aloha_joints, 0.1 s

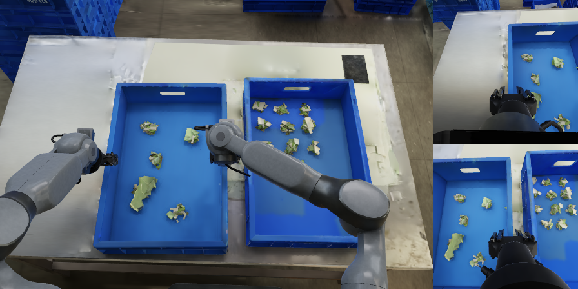R joints 24 79 -65 67 158 -30 72, 602 39 106, 23 2 -97, 3 -100 -1, 44. L joints -61 -48 134 -78 -137 32 -7, 592 420 109, 35 1 -94, 3 -100 0, 45. Camera 110 47 1243, 44 1 -90, 3 -100 0
[-1.071, -0.834, 2.333, -1.358, -2.397, 0.557, -0.118, 0.50, 0.418, 1.381, -1.141, 1.162, 2.749, -0.522, 1.262, 0.50]

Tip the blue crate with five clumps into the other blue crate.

[-1.006, -0.843, 2.328, -1.339, -2.394, 0.517, -0.109, 0.51, 0.370, 1.389, -1.145, 1.138, 2.695, -0.519, 1.233, 0.51]
